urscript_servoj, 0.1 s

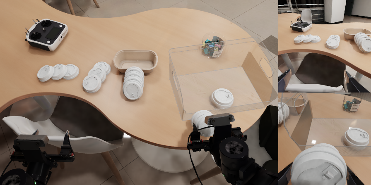R joints 37 63 11 28 26 11, 289 -186 80, 91 13 -40, 13 -99 -3, 80. L joints -5 2 0 -5 -4 3, 246 294 124, 98 -1 -17, -2 -100 -5, 88. Camera 2 2 699, 56 4 -83, 1 -100 -5
servoj([0.6377, 1.0932, 0.1988, 0.4899, 0.4528, 0.1995]) # right
rq_move(24) # right
servoj([-0.0955, 0.0349, 0.0085, -0.0938, -0.0720, 0.0491]) # left
rq_move(0) # left

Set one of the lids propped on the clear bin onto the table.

servoj([0.6351, 1.0931, 0.2048, 0.4578, 0.4541, 0.2071]) # right
rq_move(63) # right
